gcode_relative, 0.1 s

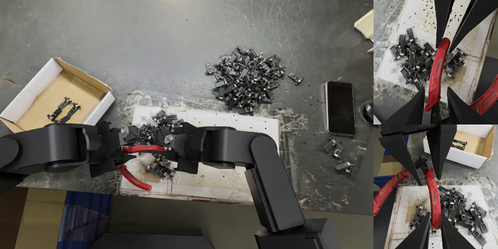R 496 -93 109, 8 80 -59, 100 -9 0, 15. L 491 -19 110, 14 -47 -87, -96 -27 0, 31. Camera 408 -160 600, 29 1 -96, 3 -100 -1

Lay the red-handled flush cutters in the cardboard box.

T1 G91 G1 X0.0 Y0.0 Z0.0 A0.0 B0.0 C0.0 S0.0
T2 G91 G1 X-0.3 Y-0.4 Z-0.1 A0.0 B0.0 C0.0 S28.8
